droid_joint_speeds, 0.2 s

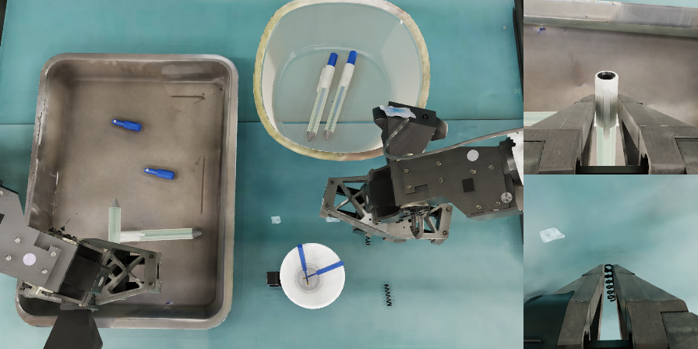R joints 3 4 35 0 51 107, -21 -152 55, 0 0 -100, -23 -97 0, 6. L joints -20 -2 36 1 56 67, -97 186 83, 1 0 -100, -4 100 0, 14. Camera -157 -4 812, 26 0 -97, 1 -100 0

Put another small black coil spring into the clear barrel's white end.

[0.00, 0.00, 0.00, 0.00, 0.00, 0.00, 1.00, 0.01, 0.01, -0.02, -0.01, 0.02, -2.06, 1.00]
